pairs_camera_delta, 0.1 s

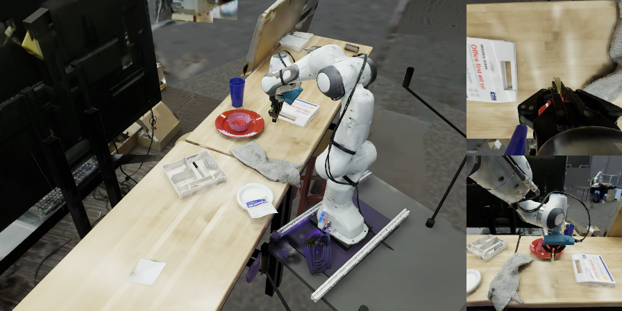R 208 -181 1968, 1 76 65, -50 56 -66, 14. Camera 1231, 0 -76 -65

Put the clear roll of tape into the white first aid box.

position x=-1 y=+0 z=-1 rotation rx=+0.0 ry=-0.2 rz=-0.1 grip=-14
